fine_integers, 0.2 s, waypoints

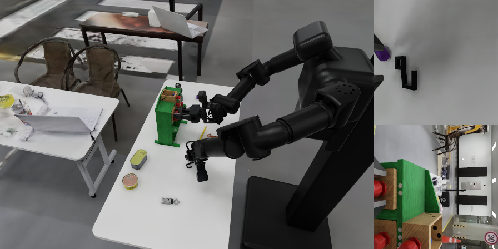R 607 40 218, 98 2 -18, 2 -100 0, 30. L 498 157 45, 28 -50 -82, 88 48 0, 32. Camera 330 950 1042, 17 -70 -69, -97 -24 0
60702,4025,21821,-23968,-282,-20071,2997,49824,15734,4481,13186,22273,-4114,3186

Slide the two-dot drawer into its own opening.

61040,3895,21786,-23996,-250,-20079,3039,49836,15716,4491,13185,22269,-4102,3226
